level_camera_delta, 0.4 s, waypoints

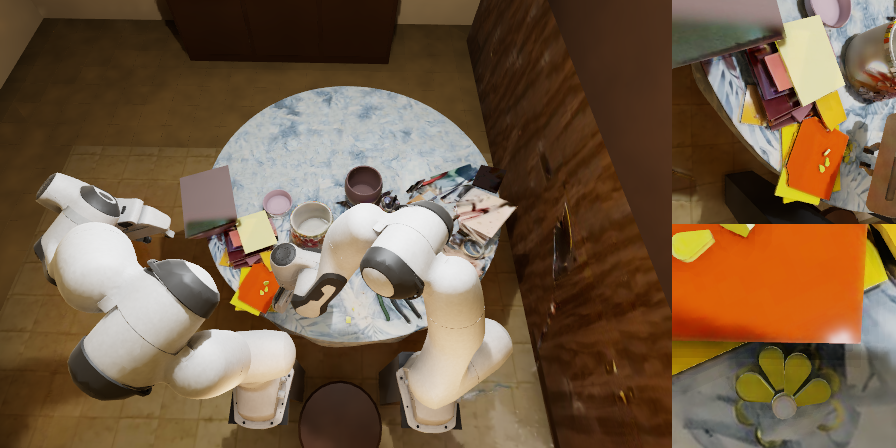R -135 1184 366, 1 100 -2, 43 1 90, 22. L -488 914 428, 47 88 -1, 88 -47 -4, 78. Camera 1221, 0 89 46, 100 0 0

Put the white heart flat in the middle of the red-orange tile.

R497523501502502501501
